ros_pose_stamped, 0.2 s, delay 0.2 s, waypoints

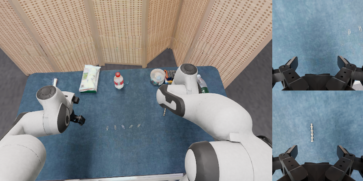R 466 -278 166, 2 0 -100, -29 -96 0, 85. L 348 267 186, 0 0 -100, -20 -98 0, 85. Camera 32 -46 1084, 49 -2 -87, -2 -100 1
right_pose: {position: {x: 0.4662, y: -0.2778, z: 0.1655}, orientation: {x: -0.989, y: 0.144, z: -0.009, w: 0.001}}
right_gripper: {position: 0.0848}
left_pose: {position: {x: 0.3480, y: 0.2665, z: 0.1862}, orientation: {x: -0.995, y: 0.099, z: 0.001, w: 0.000}}
left_gripper: {position: 0.0847}

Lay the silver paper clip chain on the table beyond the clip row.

right_pose: {position: {x: 0.4521, y: -0.2778, z: 0.1739}, orientation: {x: -0.990, y: 0.141, z: -0.001, w: 0.001}}
right_gripper: {position: 0.0850}
left_pose: {position: {x: 0.3491, y: 0.2663, z: 0.1868}, orientation: {x: -0.995, y: 0.098, z: -0.001, w: -0.006}}
left_gripper: {position: 0.0848}
